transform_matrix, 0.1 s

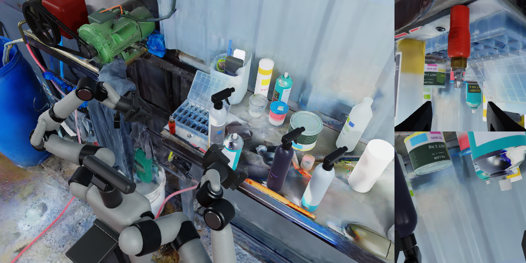R 275 -249 213, 93 1 -38, 11 95 29, 89. L 331 154 122, 57 -58 -58, 70 71 -2, 39. Camera -299 -523 1053, 54 38 -75, 58 -81 0
right matrix: -0.361 0.109 0.926 0.275 0.313 0.950 0.011 -0.249 -0.879 0.294 -0.377 0.213; gripper: 0.089
left matrix: -0.420 0.702 0.575 0.331 0.394 0.712 -0.581 0.154 -0.817 -0.018 -0.576 0.122; gripper: 0.039

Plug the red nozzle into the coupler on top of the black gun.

left matrix: -0.409 0.706 0.578 0.329 0.396 0.708 -0.585 0.152 -0.822 -0.011 -0.569 0.122; gripper: 0.040
